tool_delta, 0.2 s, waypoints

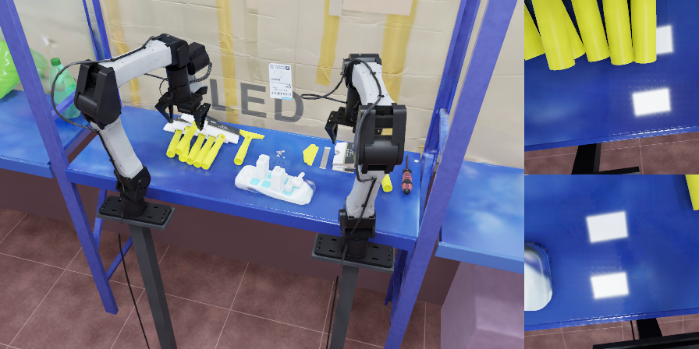R 243 788 1057, 3 100 8, 93 0 -37, 97. L -225 799 1176, 2 100 8, 92 1 -39, 98. Camera 979, 0 65 76, 100 0 0

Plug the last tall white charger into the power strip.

R501501502499500500501 L500500500500500500501
